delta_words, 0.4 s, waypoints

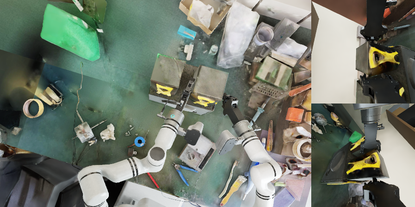R 254 1194 105, -31 52 80, 16 -80 58, 0. L 128 1196 136, 39 51 76, -13 85 -50, 64. Camera 1592, 0 100 6, 100 0 0

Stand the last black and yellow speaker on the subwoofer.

R left 21 up 3 near 1 tipaway 1 ccw 2 tipleft 2 L right 24 up 2 near 13 cw 4 tipright 1
